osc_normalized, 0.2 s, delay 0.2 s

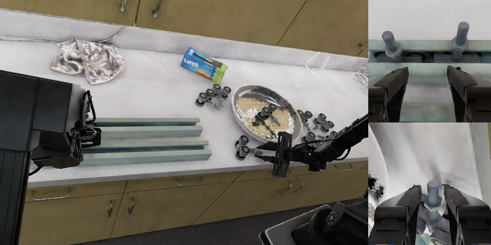R 330 -473 22, 59 13 -79, -76 41 -50, 23. L 499 141 80, 81 -11 -58, -14 -99 -1, 40. Camera 29 193 710, 51 -46 -73, -37 -88 30

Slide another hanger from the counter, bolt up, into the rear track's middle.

[0.000, 0.000, 0.000, 0.000, 0.000, 0.000, 1.00, 0.000, 0.000, 0.000, 0.000, 0.000, 0.000, -0.23]
